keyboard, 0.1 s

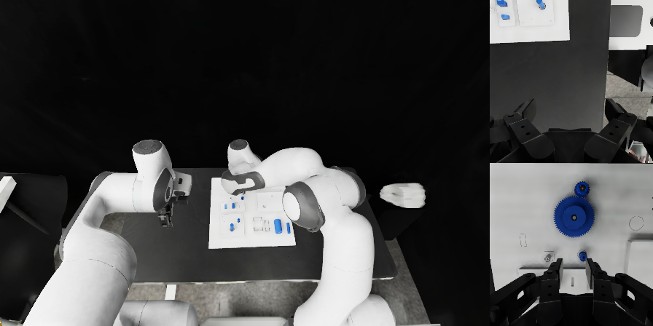R -4 1021 693, 2 100 2, 100 -2 6, 29. L -234 786 438, -1 100 -2, 1 -2 -100, 85. Camera 1093, 2 76 65, 100 -2 0

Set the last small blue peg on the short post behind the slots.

R> d2 f2 w2 x1
